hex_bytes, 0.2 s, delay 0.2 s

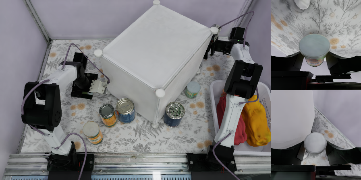R 321 839 752, -86 24 45, 48 6 88, 67. L -289 884 532, 5 98 18, -19 19 -96, 75. Camera 945, -2 86 51, 100 2 0

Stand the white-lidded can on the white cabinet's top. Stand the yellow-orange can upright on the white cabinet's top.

8038027FE7FC7F9805B338028078047F58018009CC
